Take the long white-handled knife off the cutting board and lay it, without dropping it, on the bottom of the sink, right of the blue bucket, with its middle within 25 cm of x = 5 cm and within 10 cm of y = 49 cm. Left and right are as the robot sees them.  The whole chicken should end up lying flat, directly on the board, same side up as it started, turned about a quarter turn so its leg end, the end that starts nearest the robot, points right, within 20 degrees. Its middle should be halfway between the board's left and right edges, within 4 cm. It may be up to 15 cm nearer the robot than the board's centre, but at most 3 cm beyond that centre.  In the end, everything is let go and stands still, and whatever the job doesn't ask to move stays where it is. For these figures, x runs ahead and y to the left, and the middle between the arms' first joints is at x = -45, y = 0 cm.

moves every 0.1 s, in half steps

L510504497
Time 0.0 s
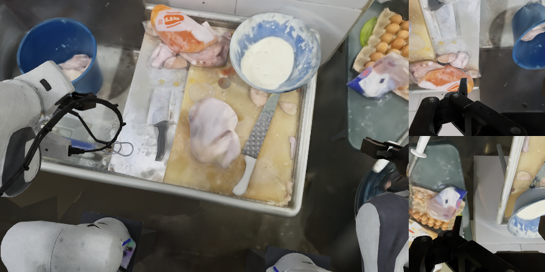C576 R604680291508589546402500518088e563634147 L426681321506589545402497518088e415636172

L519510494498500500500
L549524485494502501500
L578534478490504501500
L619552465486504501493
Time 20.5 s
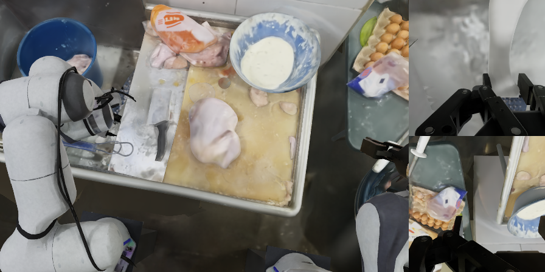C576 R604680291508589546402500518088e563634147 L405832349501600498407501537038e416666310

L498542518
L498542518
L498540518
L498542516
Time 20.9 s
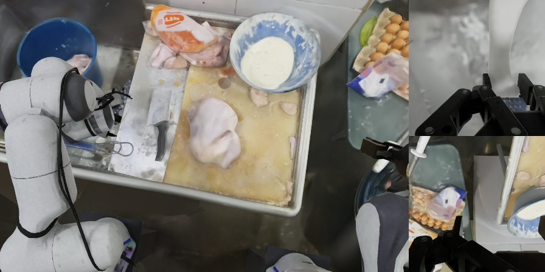C576 R604680291508589546402500518088e563634147 L405834349501600498407501537038e416668311

L500544516
L500542516
L500546514
L499552512
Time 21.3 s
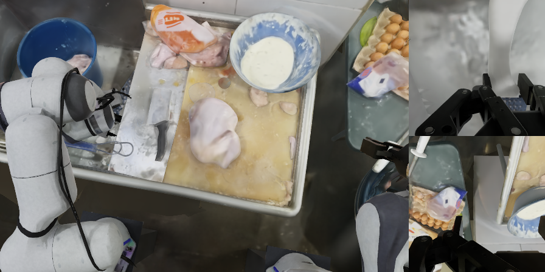C576 R604680291508589546402500518088e563634147 L405835350501600499407501537038e416668311

L500500500500500500490
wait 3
L500500500500500500518
L500500500500500500518
L500500500500500500518
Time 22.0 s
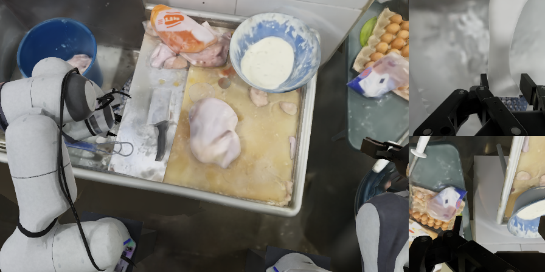C576 R604680291508589546402500518088e563634147 L405835350501600499407501537050e416668311

L500500500500500500512
hold
hold
hold
hold
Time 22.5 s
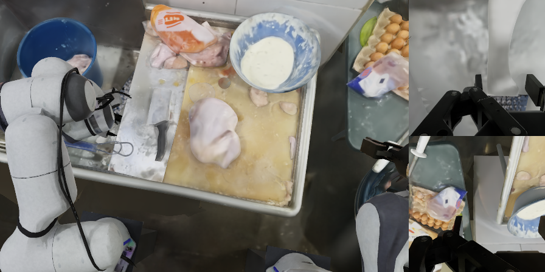C576 R604680291508589546402500518088e563634147 L405834350501600499407501537056e415668311

hold
hold
hold
L502482498
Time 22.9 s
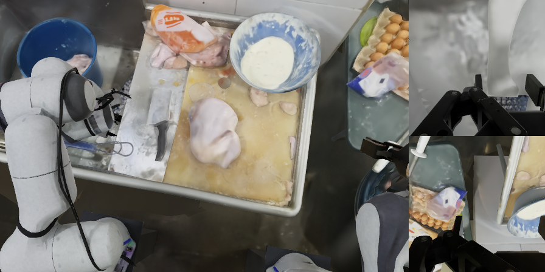C576 R604680291508589546402500518088e563634147 L405834350501600499407501537056e415668310

L502464500
L502422500
L502384500
L502344496498500500495
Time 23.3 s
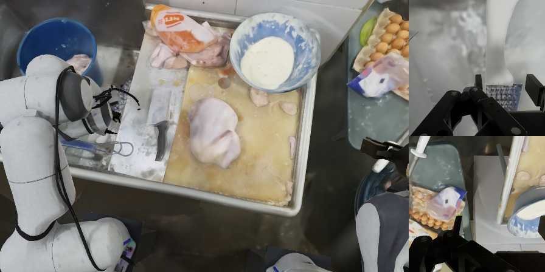C576 R604680291508589546402500518088e563634147 L405826351501600500407501537056e416660308

L501318492498500500495
L499302488498500500488
L500294484498500502493
R490508505498500502500 L502294484498500502487
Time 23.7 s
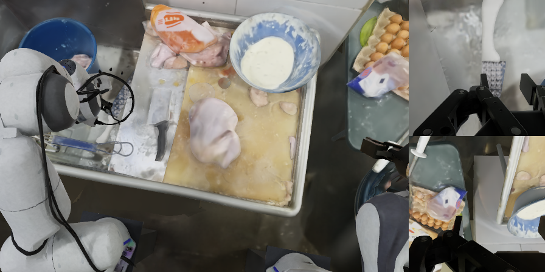C576 R604680291508589546402500518088e564634147 L404799352502600499407502537044e418638295

R481516510496500504500 L504296485498500502493
R454536523491498509487 L507300489500500502486
R430556538485498514487 L507302493502500502493
R403576553482498518474 L523306489502500502485
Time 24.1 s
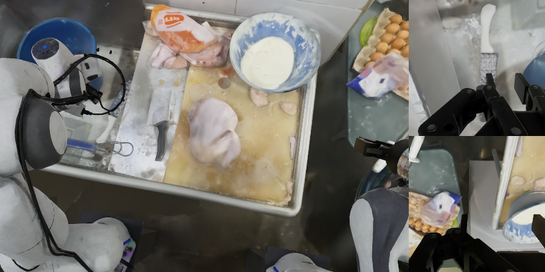C576 R599685293505591542401497516076e565631150 L404770350501600498407501537030e422620274

R388588564478498520486 L537310484502500500491
R381596571476498521474 L579336465501496494486
R381598573474498521487 L612362452501492488494
R383596573474498521475 L644412434500490484491
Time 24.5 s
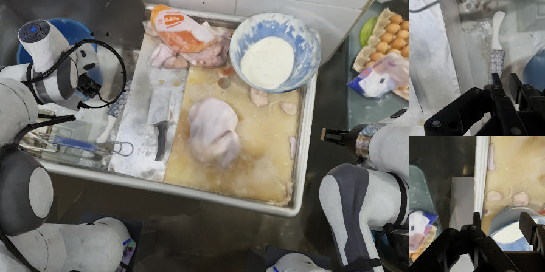C576 R581699300495595532402490515050e571621162 L414746344503600496406504534017e424610253

R383592575474498523486 L663450426500488482500
R384590577474498523475 L679478425500488478493
R382590577474498523486 L683492424500486478500
R382592577472498521475 L681494426500486478494
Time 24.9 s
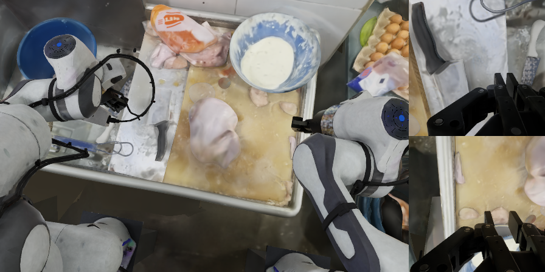C576 R565713309483597520403480514024e576611183 L438744330511599493405512528009e425608240

R382592577472500521486 L680492430502486478500
R389596572474500519477 L680490434504486477494
R395602568478500518489 L678490435504484477500
R409604556485498512490 L663488442504486477494
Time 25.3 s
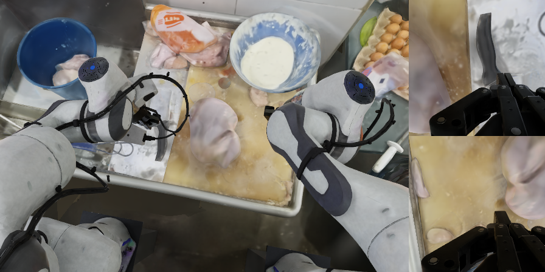C576 R549727317474596507405473517001e574608207 L463745317520598492405521521003e427608233

R423604547493498507500 L648486450504488479500
R439588535 L613484468504490483500
R452570523 L587484483504492485500
R469540515 L558482500507492489500
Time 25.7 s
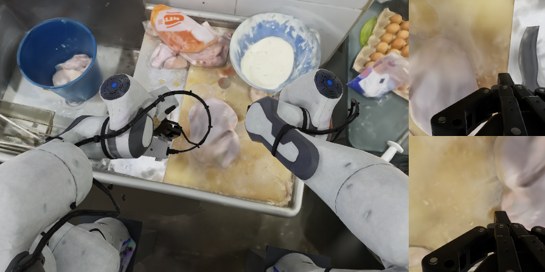C576 R540741321473596504406472518001e571609223 L477746309525597492405526518001e427608231

R481516512 L539480510507494491500
R489500509 L532480513505496491499
R491492509 L530480515505496491499
R491494507 L530480515505496491499
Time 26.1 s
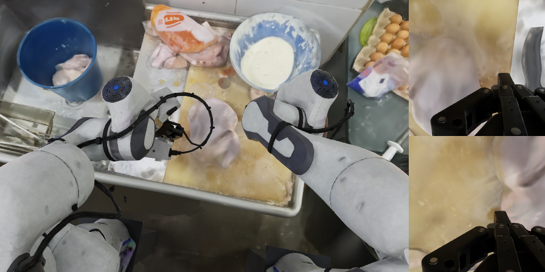C576 R539742322472596505406472518001e570610225 L478746309525596493405526517001e427608231

R492496505 L530480515505496491499
R494498501 L525480511505498493499
L519486510503500494499
L513490507
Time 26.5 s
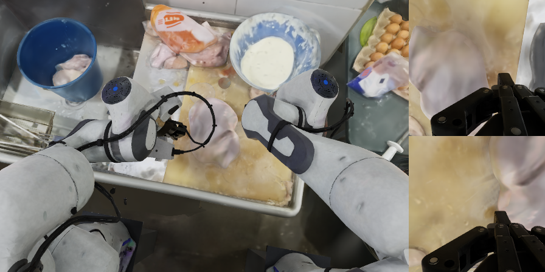C576 R539742322471596505406471517001e570610225 L481744310528596495406529516001e427608230

L507496505
L503500506
L500502504
L498504502
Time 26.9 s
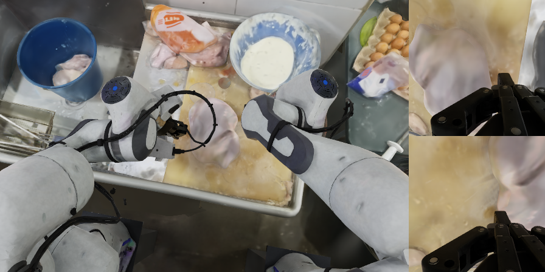C576 R538742322471596505406471517001e570610225 L482743310529596496406530516001e427608229

L498504502
L498504502
L498504502
L498504502
L498504502
L498504502
L498504502
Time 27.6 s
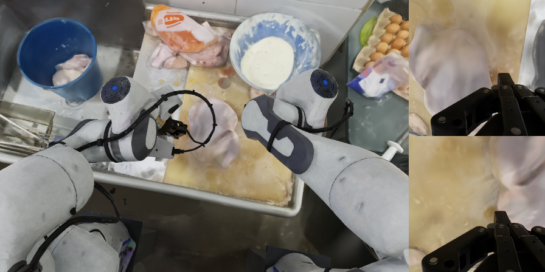C576 R538742322471596505406471517001e570610225 L482743310529595496406530516001e427608229

L498504500
L500504500
hold
hold
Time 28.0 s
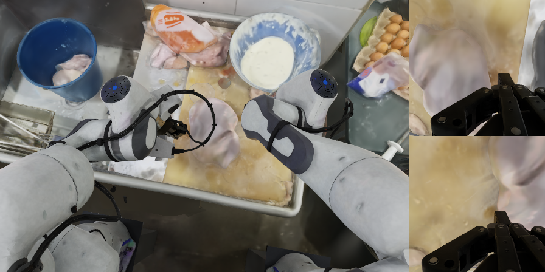C576 R538742322471596505406471517001e570610225 L482744311529595495406530516001e427608230

hold
hold
hold
hold
R500514500 L498514502
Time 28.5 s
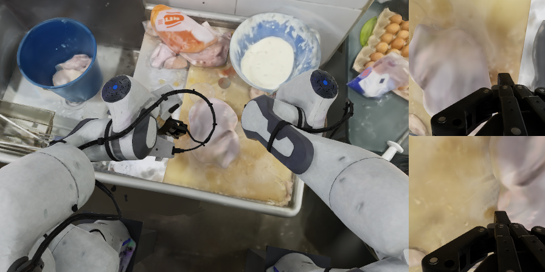C576 R538742322471596505406471517001e570610226 L482744311529595495406530516001e427608231

R500530502 L498530504
R498556502 L500556504
R494578503 L503578506
R486588503 L511586505
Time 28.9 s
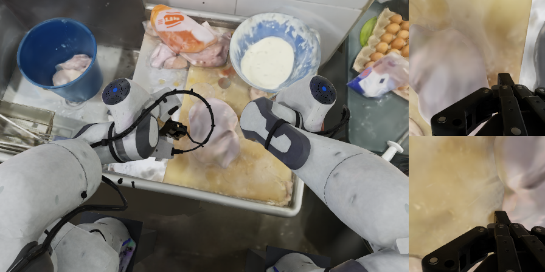C576 R539748322471595506406470517001e569611229 L482750311531595495406531516001e430608236

R478588504 L519586504
R468570505 L531568507
R461552508 L537550510
R453528511 L543528509
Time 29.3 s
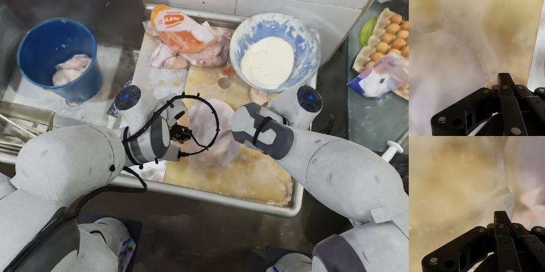C576 R535758320472596505406472517001e566614237 L485760311530595493406531516001e437610247

R449512513 L545512509
R449502513 L547498505
R449498513 L547490503
R465498516 L542488494
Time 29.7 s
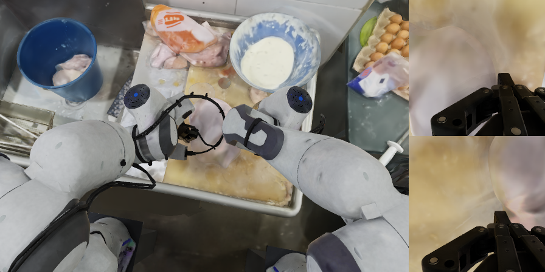C576 R531759320472596506405471515000e564615238 L490761312530595493406531517001e439611250

R474500521498502504500 L547488485504498500499
R476502525499502506500 L554486478
R479502528499502508500 L559486470502498496499
R481502530499500508500 L565484465501498494499
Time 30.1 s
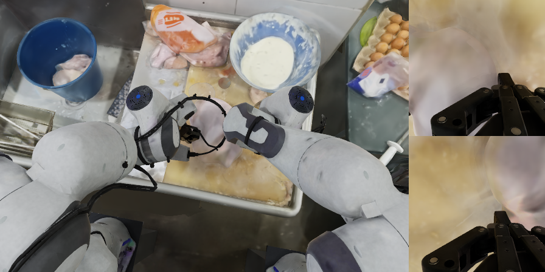C576 R532759322471595507406470517000e564615239 L491761311530595494406531516001e440611250

R479504530499498508500 L568484459501498494500
R477504527497498510500 L570484456501502494500
R472504523497498510500 L570482454501502494500
R468506520495496511500 L570482454501502494500
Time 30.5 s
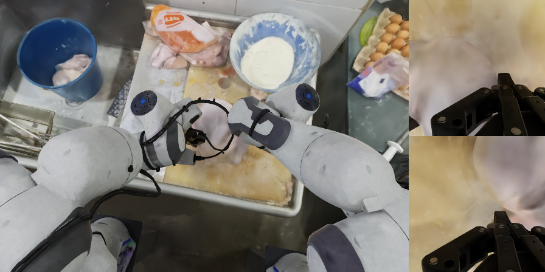C576 R534759325469595509407468517000e565616240 L496761307532594493407533514000e441611249

R465506516495496511500 L570482456503504492500
R463506512495496513500 L568482459503504492500
R461506508493494513500 L568482461503504492500
R458508504493494513500 L569482464503502494500
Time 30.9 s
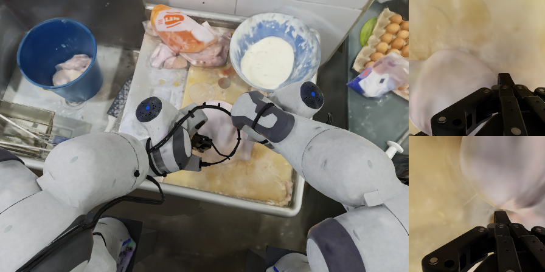C576 R535759329468594511407466517000e565616242 L502760303535593492408536514000e442611248

R456508503491494513500 L569480468503502494500
R456508499491494513500 L569480472503502492500
R455508497492494515500 L570480476503502492500
R457508495492494515500 L571480484505502491500
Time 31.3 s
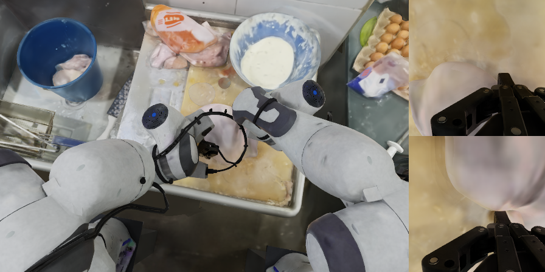C576 R535759330466593512408464517000e565617243 L507760297537592491409538515000e443611247

R459508492492492515500 L571480490505500491500
R459508492491492513500 L570482497505500491500
R461510490491494513500 L570484501507498491500
R461510488492494515500 L569484505507498491500
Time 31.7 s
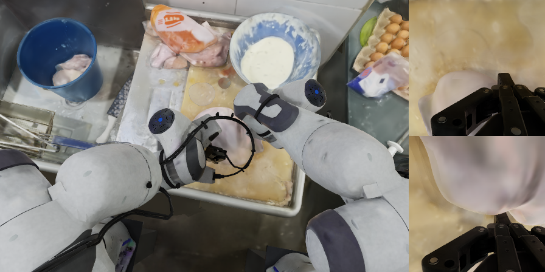C576 R534760332463592512409461517001e565618245 L513759294540591490410541515001e444611247

R462510486492494515500 L569486507507498493500
R462510484490492515500 L567488509507498493500
R464510482489492513500 L568490511507498493500
R466510480489492513500 L554492516508498495499
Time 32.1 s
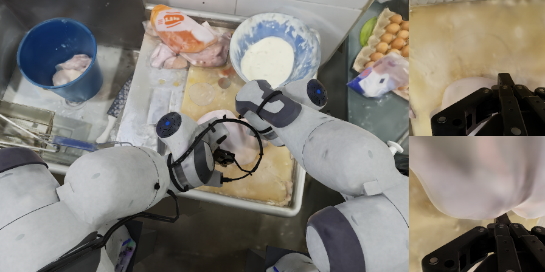C576 R533760333461591512410459516001e566618245 L520759291543590489412544515001e446612247

R465510478491494511500 L550492519508496495499
R467510477491494511500 L545492521508496497499
R467510475491494511500 L543492522508496497499
R469510475491492511500 L537492524508496497499
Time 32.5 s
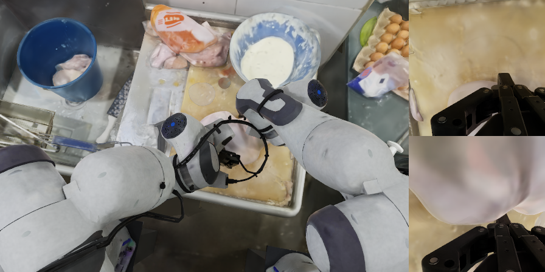C576 R532760333459590513411457516001e566618246 L524759290544589488412546516001e448612248

R471510475491492511500 L537492524508494497499
R471510475491492511500 L537492526508494497499
R471510475491494511500 L539492526510496497499
R471510473489494511500 L541492526510496497499
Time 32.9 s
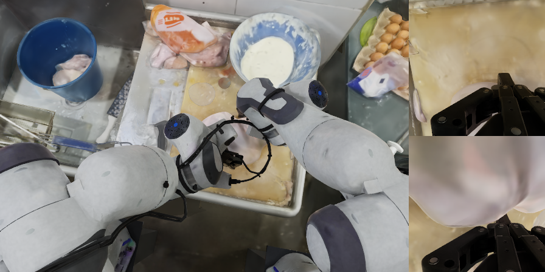C576 R532760333458590513411456516001e566618246 L526759290545588487413547515001e449613249

R471510473489494511500 L537492526510496497499
R473512473489494509500 L531492529510496497499
R473512473491494509500 L523492530510496499499
R473512473491494509500 L518492532510494499499
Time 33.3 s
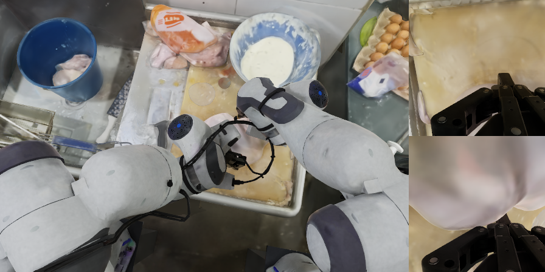C576 R532760333457590513412456516001e566618246 L528759289546588487413547515001e450613250

R475512473491492509500 L515492531510494499499
R475512473491492509500 L515492531510494499499
R475512473489494509500 L515492531510496499499
R475512473489494509500 L515492531510496501499
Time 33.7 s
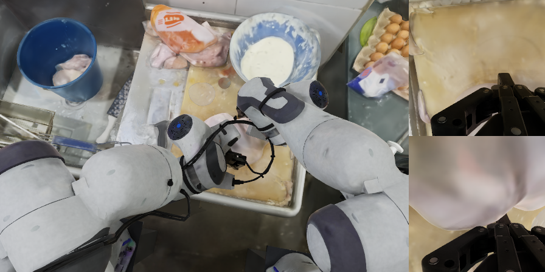C576 R531760333457589513412455516001e566618246 L529759289546588487413548515001e450613249

R475512473489494507500 L515492531510496501499
R485504488489494507500 L505490512510496501499
R494496501488494505500 L497490494510496503499
R504460504488494505500 L486456485510496503499
R515426506490494503500 L474420479508496503499
R524386495492498503500 L456378485506496503499
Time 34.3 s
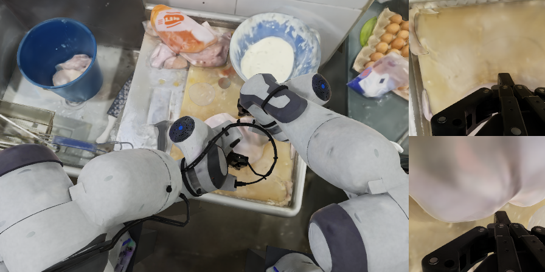C576 R532756334456589510412455515001e567617244 L530755289546588489413547515001e447612246

R530354483494500503500 L436346489506496503499
R546352461494500501514 L386352504507496505514
R564366441494500497510 L341372519507496511510
R582398421493500491522 L304408531508496517521
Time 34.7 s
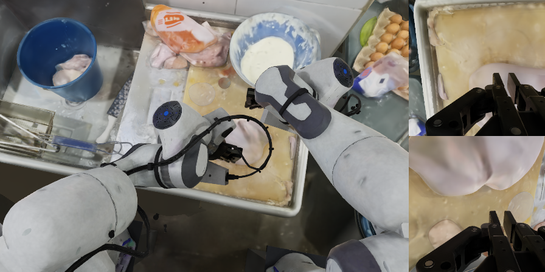C576 R538737333455589509412454514012e570612231 L519735292544589489413545517012e431608229

R595424411493502489510 L289432537508494519509
R599440409493502487524 L291446538508494519522
R601446411493502487513 L297452538508494521512
R601444413493502487525 L303454537508494521522
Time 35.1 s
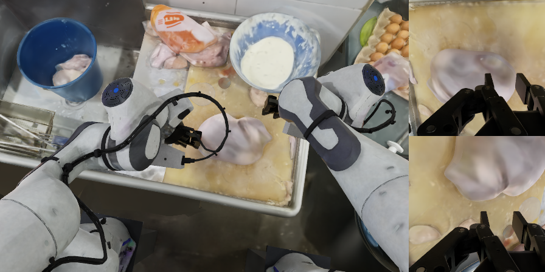C576 R551729323460591508410459514035e573608216 L490727301537593491409538517034e420610213

R601442413493502487514 L307454539508496521512
R601442413493502487524 L309456541508498519522
R601440413492504485513 L311456542508498519513
R599442413492504485524 L316452546508498519522
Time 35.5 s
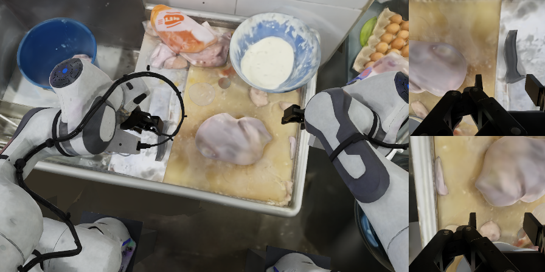C576 R565722313465594507408465514059e575608203 L462721309529595494406530517056e419613205

R600442415494504485514 L318450548506500519512
R600444415494504485524 L320448549506500521522
R598444417494504485513 L322448551506500521512
R583454427495504487516 L342456547504500520518
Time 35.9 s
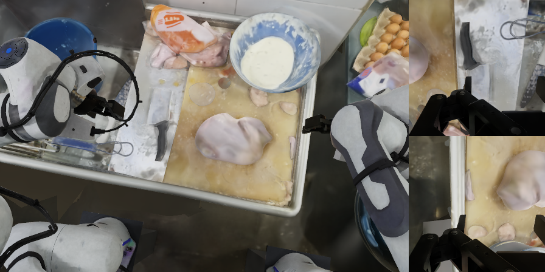C576 R579715304470595506406470515082e574609191 L436713317522598497404522517078e421613204

R566462439495504488508 L360464543502500518508
R543476455495502492505 L397478533500500516510
R529486467495502492500 L424488526498500514500
R519492474495502494500 L455496515497500512500
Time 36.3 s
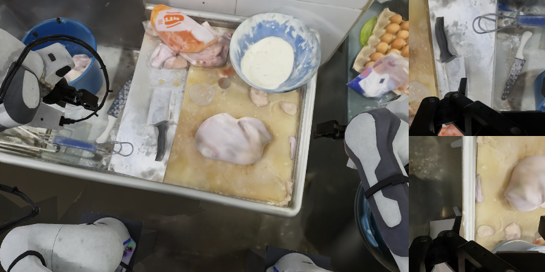C576 R583711300472596506405471516088e573610186 L421709321518598499403518517088e422612206

R518494478495502494500 L473500509497502510500
R518492478495502494500 L482502504497502510500
R518492480495502494500 L484500500497502508500
R516490482495502494500 L486500500499500508500
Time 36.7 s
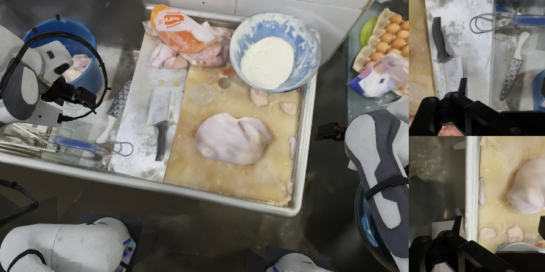C576 R585712299474596505405473516088e573610185 L420709322517599498403517517088e422612208

R511490487 L486498500499500508500
R503492494 L488500501499500506500
L492500501
hold
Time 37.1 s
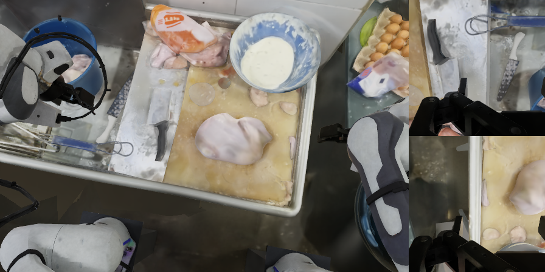C576 R586710297475597504405474517088e572611183 L418709322515599498403515518088e422611208

R498504502
R498504502
R498504502
R498504502
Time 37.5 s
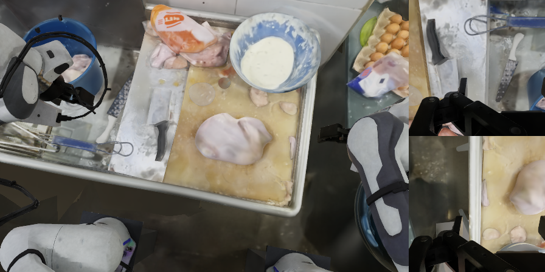C576 R586710297475597504405474517088e572611183 L418709322514599497403514517088e422611208

R498504502
R498504502
R500504504
R500502504
R500502504
R500502504
R500502504
R500502504
R500502504
R500502504
R500502504
R500502504
R500500504
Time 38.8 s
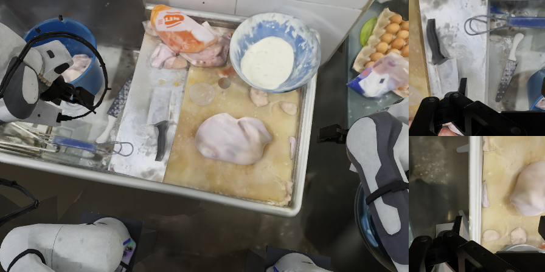C576 R585711297475597504405475517088e572611184 L418709322514599497403514517088e422611208

R500498504
R500498504
R500498504
R500498504
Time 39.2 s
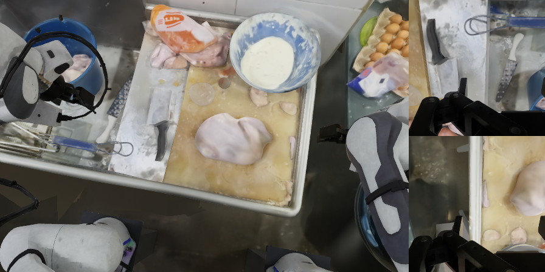C576 R585711297475597504405475517088e572611184 L418709322514599497403514517088e422611208

hold
hold
hold
hold
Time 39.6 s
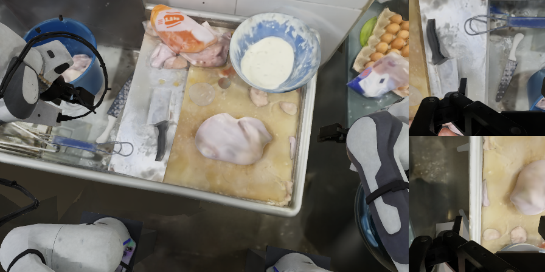C576 R586711297475597504405475517088e572611184 L418709322514599497403514517088e422611208

hold
hold
hold
hold
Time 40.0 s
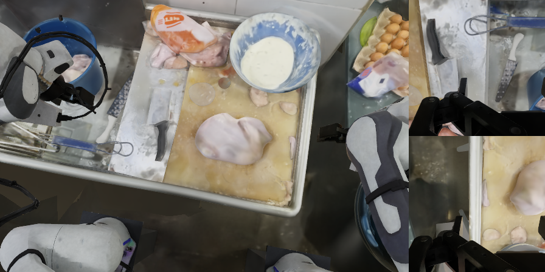C576 R585711297475597504405475517088e572611184 L418709322514599497403514517088e422611208

done
